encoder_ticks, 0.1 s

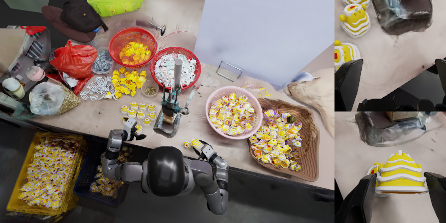R joints 37 -22 -15 -18 9 -9 51, 149 -173 91, 68 58 -45, 68 -73 10, 47. L joints -12 43 7 -31 -19 83 -59, 220 138 109, 26 -63 -73, -62 -69 37, 72. Camera -37 6 1113, 35 -2 -94, -3 -100 1
2465,1792,1880,1841,2154,1945,2628,47,1907,2534,2132,1696,1834,2991,1380,72

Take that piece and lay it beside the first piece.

2456,1789,1865,1914,2142,1950,2618,4,1932,2571,2135,1661,1871,2974,1415,69
